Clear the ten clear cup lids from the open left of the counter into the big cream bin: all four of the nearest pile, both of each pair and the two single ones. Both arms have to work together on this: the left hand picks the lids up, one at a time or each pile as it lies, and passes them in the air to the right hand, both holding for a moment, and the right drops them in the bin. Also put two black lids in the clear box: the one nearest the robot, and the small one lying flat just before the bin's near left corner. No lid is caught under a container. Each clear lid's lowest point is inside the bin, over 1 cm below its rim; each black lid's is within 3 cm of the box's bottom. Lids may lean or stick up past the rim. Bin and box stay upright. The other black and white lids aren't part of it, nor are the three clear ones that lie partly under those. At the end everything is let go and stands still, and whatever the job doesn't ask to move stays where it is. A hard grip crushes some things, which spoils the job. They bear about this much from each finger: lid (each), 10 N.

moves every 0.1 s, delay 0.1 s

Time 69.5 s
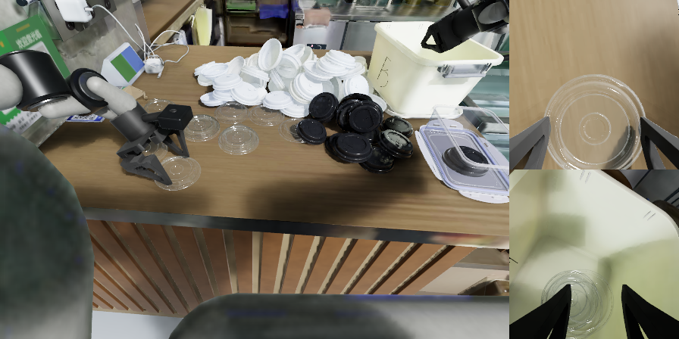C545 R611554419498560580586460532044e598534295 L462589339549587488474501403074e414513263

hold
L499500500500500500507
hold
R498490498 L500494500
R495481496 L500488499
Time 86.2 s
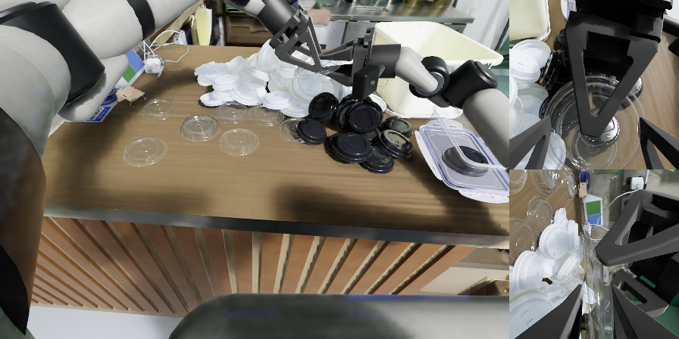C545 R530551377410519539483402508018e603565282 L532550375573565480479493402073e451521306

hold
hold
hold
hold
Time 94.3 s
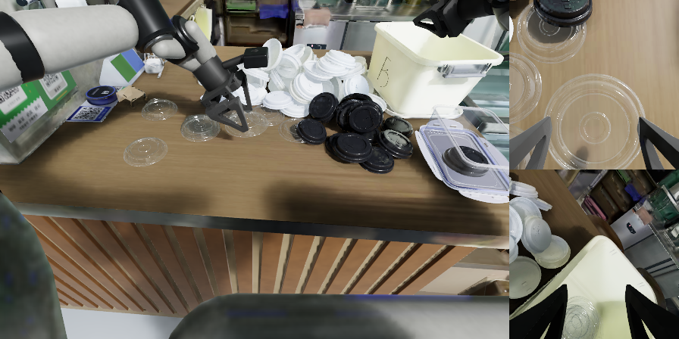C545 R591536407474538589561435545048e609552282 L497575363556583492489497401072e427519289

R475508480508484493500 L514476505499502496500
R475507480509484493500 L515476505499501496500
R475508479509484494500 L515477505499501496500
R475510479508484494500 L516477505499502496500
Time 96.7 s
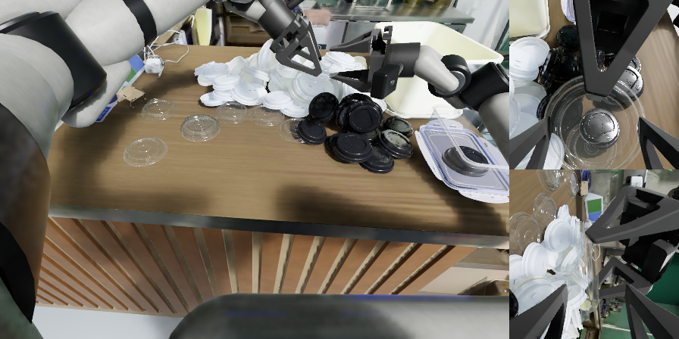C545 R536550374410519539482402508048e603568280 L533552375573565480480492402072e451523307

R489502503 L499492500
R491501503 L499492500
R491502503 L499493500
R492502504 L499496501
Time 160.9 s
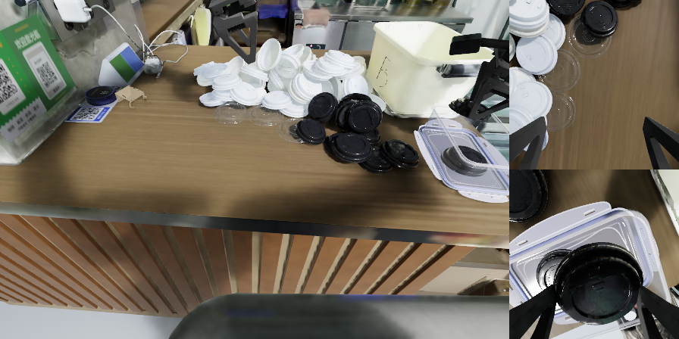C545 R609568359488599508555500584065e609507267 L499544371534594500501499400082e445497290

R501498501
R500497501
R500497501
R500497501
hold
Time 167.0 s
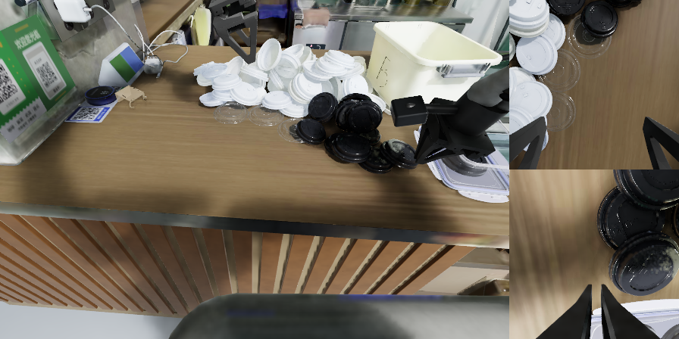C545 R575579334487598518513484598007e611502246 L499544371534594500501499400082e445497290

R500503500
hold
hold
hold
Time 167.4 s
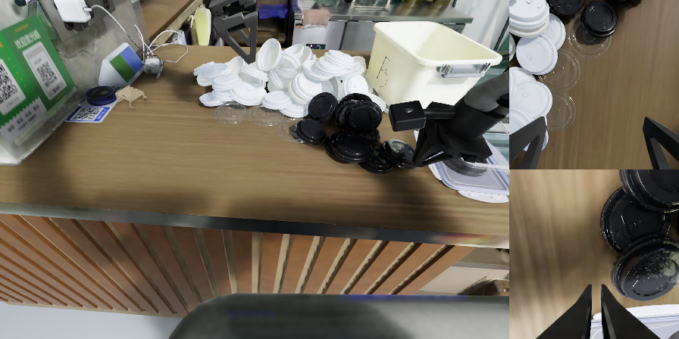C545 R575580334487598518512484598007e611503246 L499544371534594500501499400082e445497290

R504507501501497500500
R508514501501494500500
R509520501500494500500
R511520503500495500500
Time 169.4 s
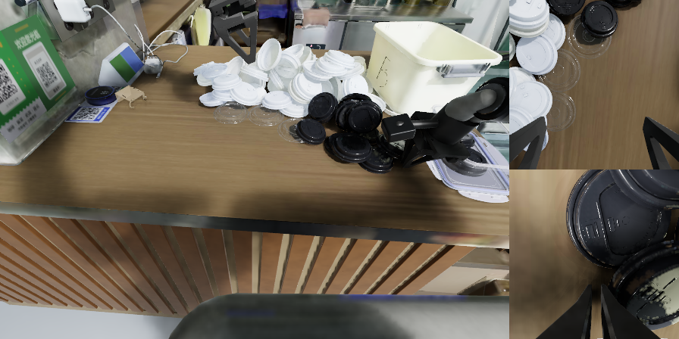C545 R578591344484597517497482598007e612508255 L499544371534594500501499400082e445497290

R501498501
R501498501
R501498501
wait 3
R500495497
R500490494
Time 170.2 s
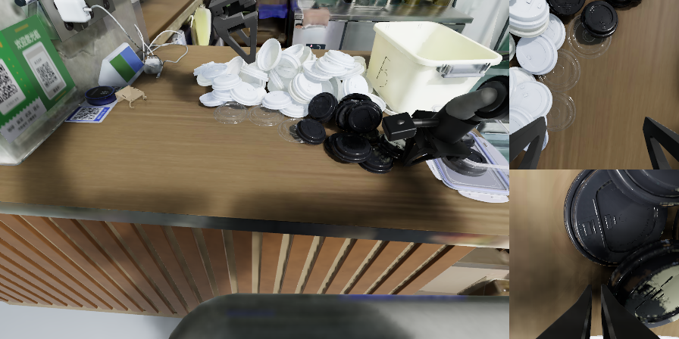C545 R579590344484597517497482598007e612508255 L499544371534594500501499400082e445497290

R499480487
R499472483
R500468483500500500540
R500470482500500500540
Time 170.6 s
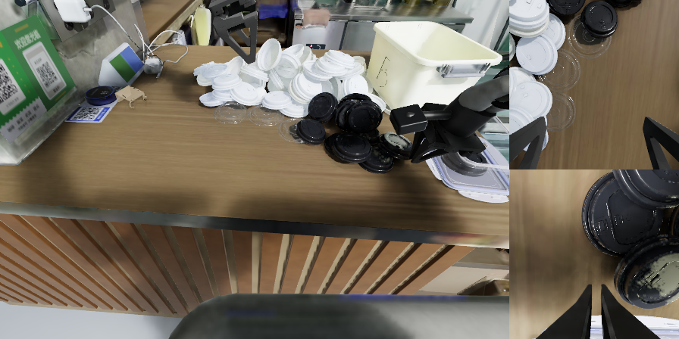C545 R579583340484597516497483598014e612505250 L499544371534594500501499400082e445497290

R499469482500500500540
R498468483501500500540
R499469484501500500536
R498468484501500500521
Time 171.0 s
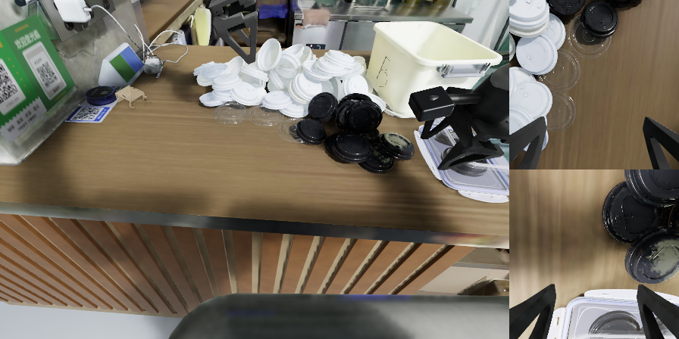C545 R579572333484598516498484599075e610501240 L499544371534594500501499400082e445497290

R498467484501500500506
R497468484
R498480491
R498492496
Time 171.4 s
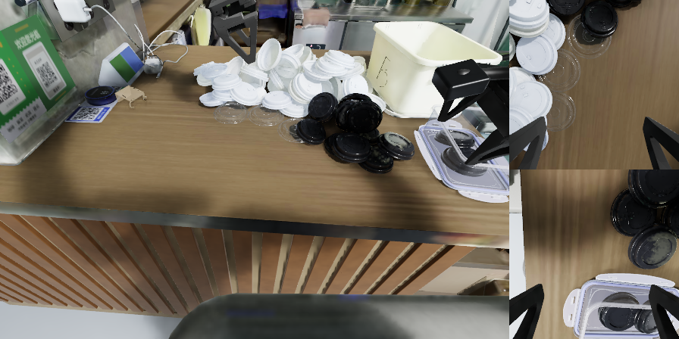C545 R579560327485597517498483599088e609499232 L499544371534594500501499400082e445497290

R497499498
R497500497
R497500497
R497501498
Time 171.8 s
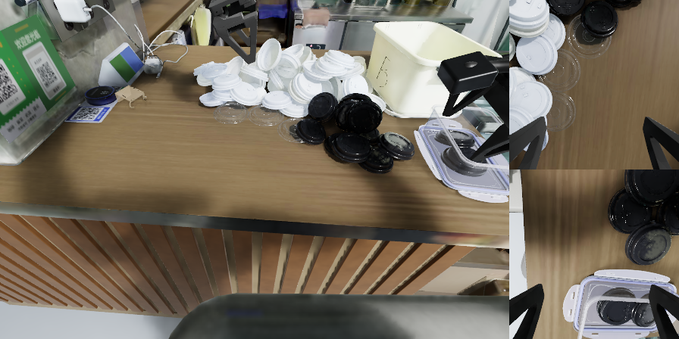C545 R579559327485597517498482598088e608498231 L499544371534594500501499400082e445497290

R497500499
R498500499
hold
hold
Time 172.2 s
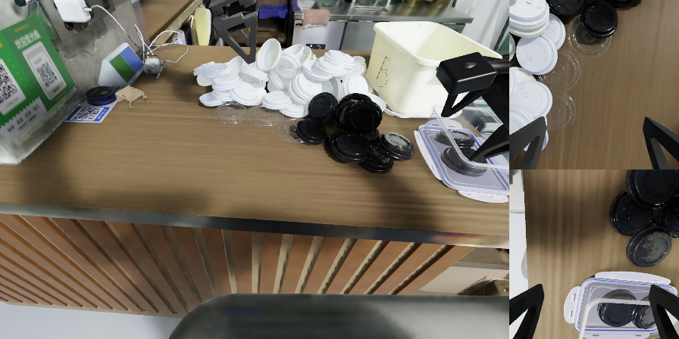C545 R578559327485597517498482598088e608498231 L499544371534594500501499400082e445497290

hold
hold
hold
hold
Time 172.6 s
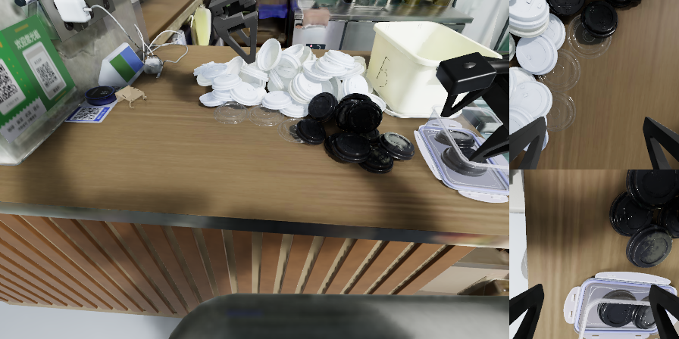C545 R578559327485597517498482598088e608498231 L499544371534594500501499400082e445497290

hold
hold
hold
hold
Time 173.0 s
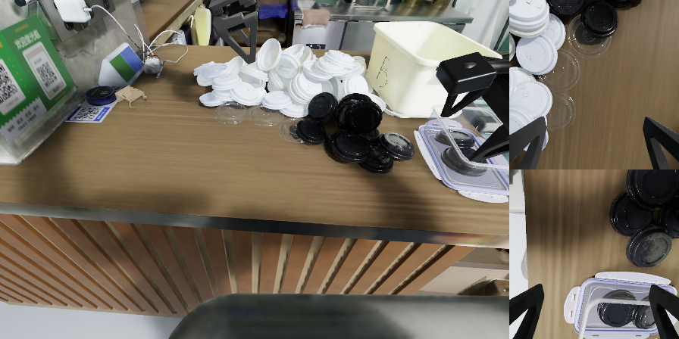C545 R578559327485597517498482598088e608498231 L499544371534594500501499400082e445497290

hold
hold
hold
hold
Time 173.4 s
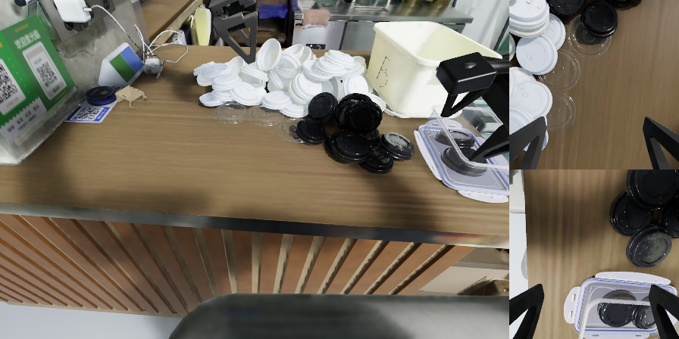C545 R578559327485597517498482598088e608498231 L499544371534594500501499400082e445497290

done
